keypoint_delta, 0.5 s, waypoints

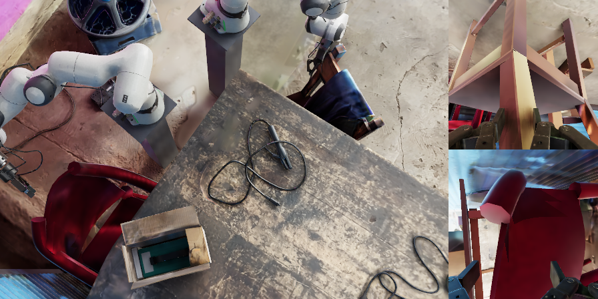R -804 2091 304, 68 43 -60, -31 91 29, 88. L 456 2365 928, -27 64 -72, 94 2 -34, 39. Camera 2015, 0 97 23, 100 0 0

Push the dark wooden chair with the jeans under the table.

R500500500 L466495473502500500510501494
